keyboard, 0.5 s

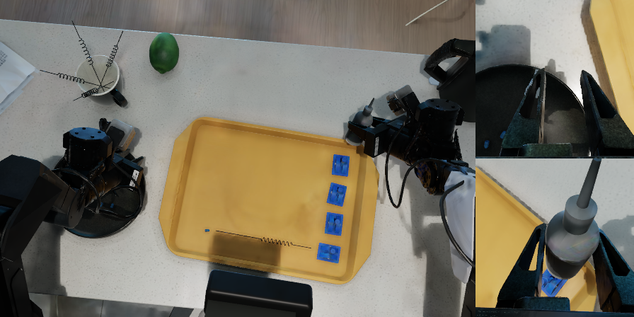R 242 1016 347, -58 59 56, 81 38 45, 35. L -204 1024 284, 32 79 53, 89 -4 -46, 28. Camera 1118, 0 96 26, 100 0 0

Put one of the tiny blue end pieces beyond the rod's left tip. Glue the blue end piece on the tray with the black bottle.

R> d60 f35 w36 i25 q12 l6 x12
